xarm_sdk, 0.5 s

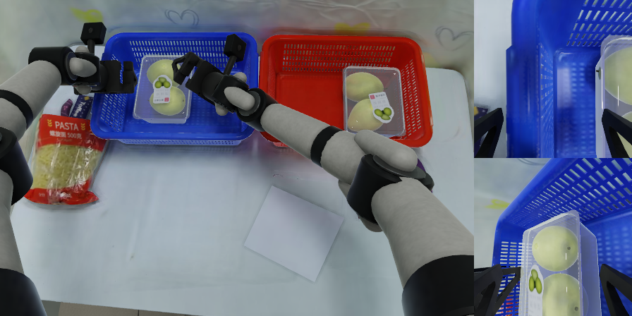R 576 145 107, 62 63 -46, 1 -59 -81, 88. L 571 325 81, 46 -9 -88, -1 -100 9, 90. Camera 88 -14 826, 37 6 -93, 5 -100 -5
right.set_servo_cartesian([575.9, 144.9, 107.4, -119.4, -22.0, -32.6])
right.set_gripper_position(833)
left.set_servo_cartesian([571.4, 324.6, 80.7, 174.0, -27.6, 2.2])
left.set_gripper_position(847)

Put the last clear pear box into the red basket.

right.set_servo_cartesian([576.0, 146.6, 108.2, -118.8, -21.8, -32.7])
right.set_gripper_position(850)
left.set_servo_cartesian([568.9, 333.0, 81.1, 175.5, -27.4, 2.2])
left.set_gripper_position(849)
